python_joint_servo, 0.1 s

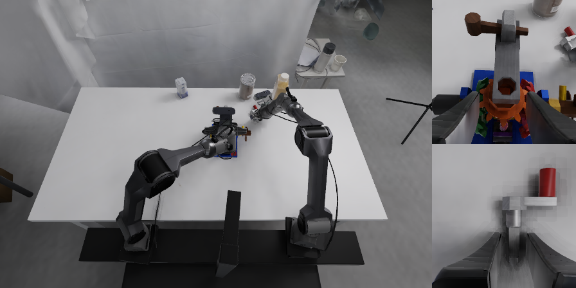R joints 19 138 -104 24 43 -36, 541 -191 19, 34 33 -88, 45 -88 -15, 23. L joints -55 112 -84 57 46 -87, 393 -20 148, 76 -3 -65, -4 -100 0, 39. Camera -173 38 927, 52 -2 -85, -1 -100 2
right.servo_j([0.339, 2.404, -1.810, 0.425, 0.750, -0.632])
right.gripper.move(0.023)
left.servo_j([-0.954, 1.947, -1.463, 0.988, 0.805, -1.512])
left.gripper.move(0.039)

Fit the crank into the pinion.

right.servo_j([0.343, 2.404, -1.812, 0.420, 0.745, -0.626])
right.gripper.move(0.022)
left.servo_j([-0.954, 1.946, -1.463, 0.988, 0.807, -1.512])
left.gripper.move(0.038)
